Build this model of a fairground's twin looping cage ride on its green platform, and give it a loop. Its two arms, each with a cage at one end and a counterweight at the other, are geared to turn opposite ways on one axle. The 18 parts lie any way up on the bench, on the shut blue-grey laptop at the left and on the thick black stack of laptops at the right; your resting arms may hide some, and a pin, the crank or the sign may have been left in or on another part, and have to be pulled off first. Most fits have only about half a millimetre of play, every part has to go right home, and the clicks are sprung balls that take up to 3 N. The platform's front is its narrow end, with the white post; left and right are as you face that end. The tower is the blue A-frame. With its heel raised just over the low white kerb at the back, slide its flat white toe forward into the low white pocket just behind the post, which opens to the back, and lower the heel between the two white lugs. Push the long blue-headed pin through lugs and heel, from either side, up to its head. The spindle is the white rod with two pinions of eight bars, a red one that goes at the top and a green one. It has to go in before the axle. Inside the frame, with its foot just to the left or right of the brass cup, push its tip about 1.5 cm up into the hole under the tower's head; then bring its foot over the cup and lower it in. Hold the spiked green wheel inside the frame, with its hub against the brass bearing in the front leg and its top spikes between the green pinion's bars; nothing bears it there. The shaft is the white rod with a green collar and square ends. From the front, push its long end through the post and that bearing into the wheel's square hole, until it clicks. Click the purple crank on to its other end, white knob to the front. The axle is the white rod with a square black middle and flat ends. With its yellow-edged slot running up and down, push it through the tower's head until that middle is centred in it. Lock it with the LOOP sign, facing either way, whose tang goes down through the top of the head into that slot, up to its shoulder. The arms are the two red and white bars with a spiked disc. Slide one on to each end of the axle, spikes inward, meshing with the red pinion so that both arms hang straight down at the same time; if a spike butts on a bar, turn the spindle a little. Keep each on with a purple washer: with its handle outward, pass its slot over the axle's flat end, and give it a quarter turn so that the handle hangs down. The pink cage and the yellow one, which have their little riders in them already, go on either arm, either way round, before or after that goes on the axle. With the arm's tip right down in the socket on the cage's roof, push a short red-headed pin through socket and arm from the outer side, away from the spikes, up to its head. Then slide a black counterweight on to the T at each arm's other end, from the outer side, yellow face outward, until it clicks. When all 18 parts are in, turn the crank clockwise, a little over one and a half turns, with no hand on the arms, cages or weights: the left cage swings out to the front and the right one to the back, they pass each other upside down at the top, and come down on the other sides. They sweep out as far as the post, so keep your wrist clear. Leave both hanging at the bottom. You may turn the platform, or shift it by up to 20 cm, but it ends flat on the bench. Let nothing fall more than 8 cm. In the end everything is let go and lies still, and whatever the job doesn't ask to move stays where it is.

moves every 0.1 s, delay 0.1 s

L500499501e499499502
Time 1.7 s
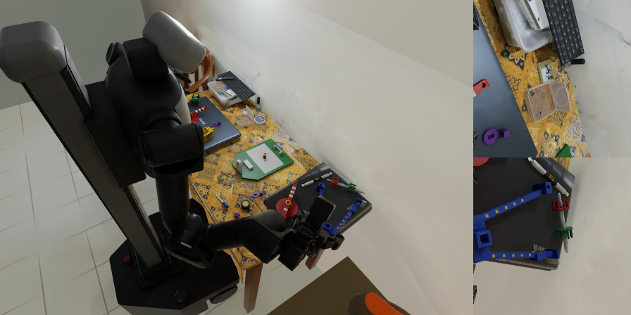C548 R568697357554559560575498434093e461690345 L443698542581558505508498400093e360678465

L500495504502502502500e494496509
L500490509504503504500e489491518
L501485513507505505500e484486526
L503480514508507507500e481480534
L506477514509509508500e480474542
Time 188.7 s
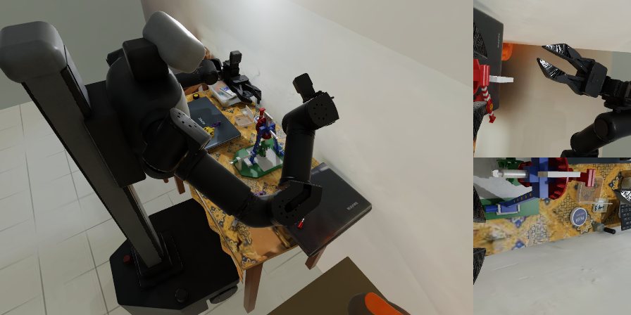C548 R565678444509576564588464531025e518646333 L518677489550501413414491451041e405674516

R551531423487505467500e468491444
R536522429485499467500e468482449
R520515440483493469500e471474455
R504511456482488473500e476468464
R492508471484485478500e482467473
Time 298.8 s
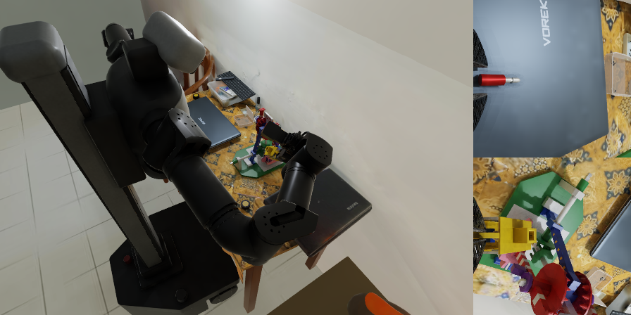C548 R538693428486577562551452571006e510630311 L440733498564571530543500410024e370629531

L504502502
L504502502
L503501502
L502501502
L502500501
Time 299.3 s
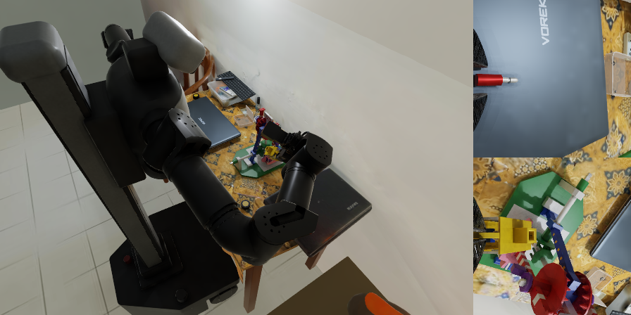C548 R538693428486577562551452571006e510630311 L441733499564571530543500410024e370630531

hold
hold
hold
L501500501500500500476
L501500501500500500476
L501500500500500500484
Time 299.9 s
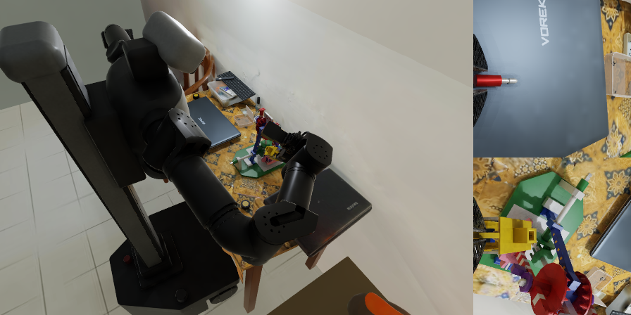C548 R538693428486577562551452571006e510630311 L441734499564571530543500410014e370630531

L501499500500500500490
L500499500500500500490
L500500500500500500490
L500476500
L500452500
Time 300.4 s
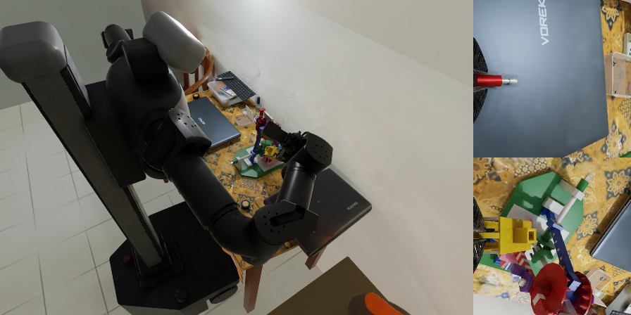C548 R538693428486577562551452571006e510630311 L441732499563571531544500410011e372628532

L501442496
L498444496
L497468497
L497492498
L498501500
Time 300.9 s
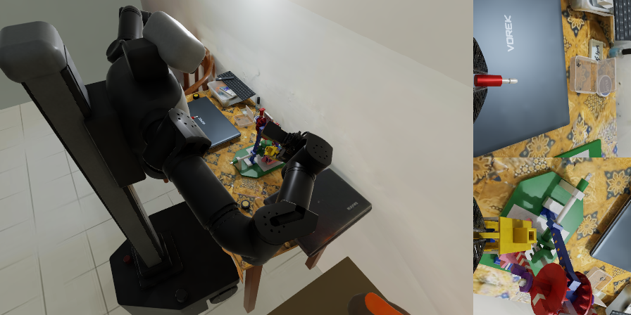C548 R538693428486577562551452571006e510631311 L442710499564571530543500410011e390612539

hold
hold
R483503512504496501495e502505503
R439509542512487507495e507519514
R380509569522478516495e512537528
R409506545515484512495e508527520
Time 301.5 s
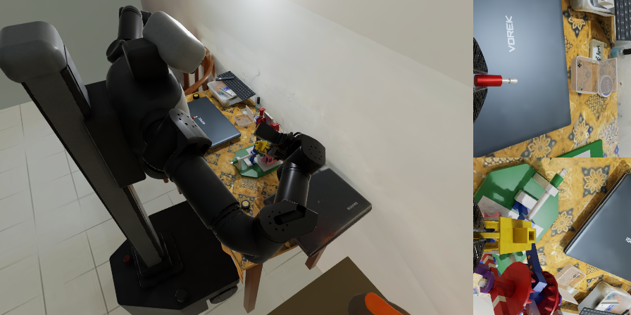C548 R515694444469563571544443569006e511637316 L441710499564571530543500410011e390612539

R391492537517483516495e505531524
R362468541525479523495e504540534
R390476524517483518495e503531526
R420474508512489515495e499522520
R438472505512491514495e499518517
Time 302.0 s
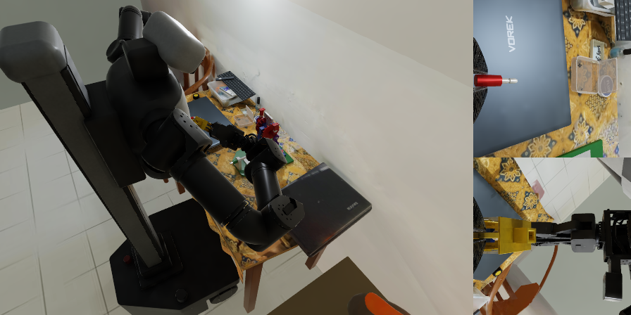C548 R468685458438529573543436563006e514651327 L441710499564571530543500410011e390612539

R455482500507493509495e499513512
R493500500
hold
hold
hold
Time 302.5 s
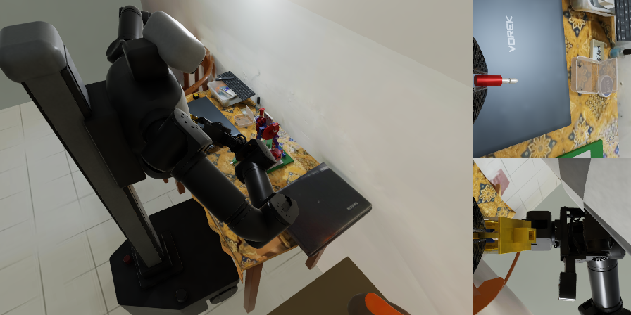C548 R454679459431517570546435561006e513656332 L441710499564571530543500410011e390612539

R500499502500500501495e500501501
R502497508501503503495e499504504
R506495518502507506495e498508507
R511494526503510509495e496513510
R515493533504513512495e494517513
R521494538504516514495e492520515
R526496541504518516495e490522518
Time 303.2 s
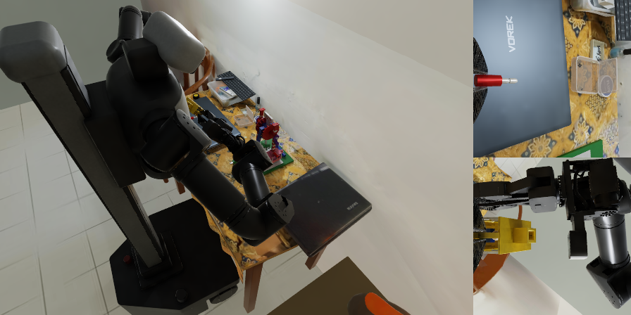C548 R461675473445501584567442545006e511662336 L441710499564571530543500410011e390612539

R532500542504521517495e487524519
R536505541504523518495e484526520
R540510539503525519495e480527521
R544517535502527519495e477527522
R545524528501528519495e474526522
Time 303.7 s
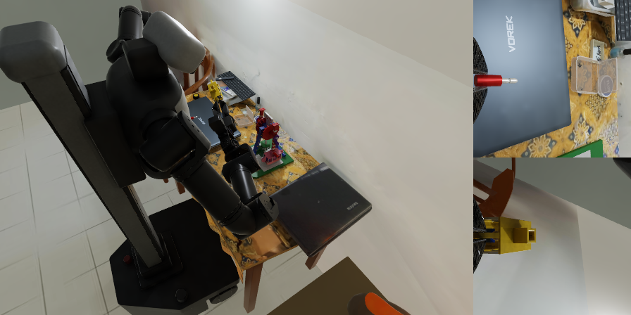C548 R479677492484484597593463510006e504673345 L441710499564571530543500410011e390612539

R544533521499529519495e472525522
R541540514497529518495e470523522
R536544506496529517495e468521522
R530548498495529516495e466519521
R522550491494527515495e466516520
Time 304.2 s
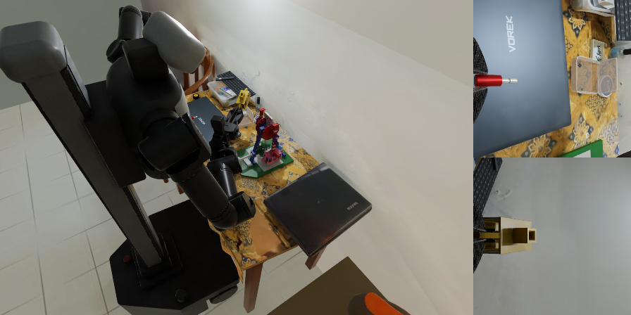C548 R503698499546493588588495454006e488685357 L441710499564571530543500410011e390612539

R515550486493525514495e468513518
R509548482492523512495e469510517
R502543480492521511495e471508516
R498538479492519510495e474506514
R495532481493516508495e477504512
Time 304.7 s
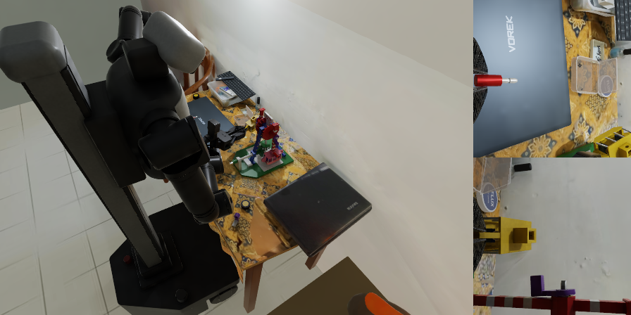C548 R508720489577516561562502421006e473690365 L441710499564571530543500410011e390612539

R494525484494512506495e482503510
R494518487495509504495e487502507
R497510492497505502495e492501504
R498504498e497500502
hold
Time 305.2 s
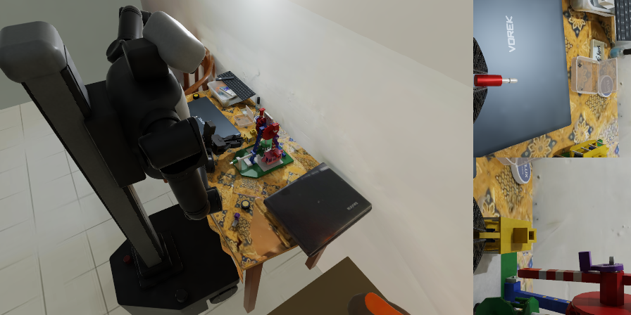C548 R506728483584525549551500414006e467691369 L441710499564571530543500410011e390612539

hold
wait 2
R502503497
R504505493
R505507491
R504506492
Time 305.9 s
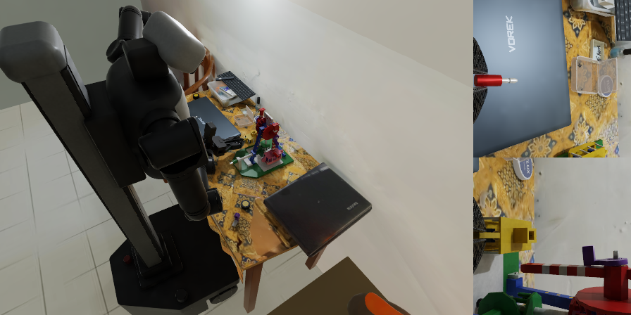C548 R507730481584525549550500414006e467691368 L441710499564571530543500410011e390612539

R503505493
R503505494
R503505494
R503504495500500501495
R503504495
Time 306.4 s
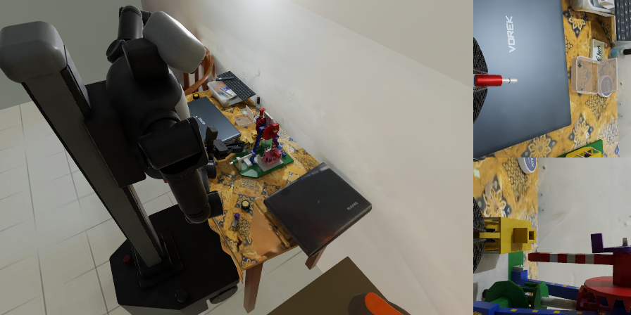C548 R509732478584525549550500414006e468691365 L441710499564571530543500410011e390612539

R502503496
R501502497e506499499
R502501497e507499498
R503499497
R503499496
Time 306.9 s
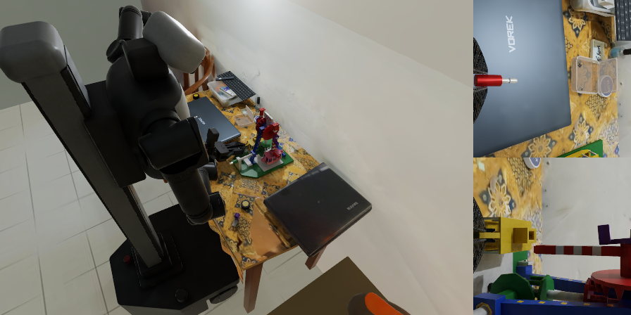C548 R509733477584526549550500414006e469691364 L441710499564571530543500410011e390612539

R502499496
R502499496
R503500496
R503500496
R502500496
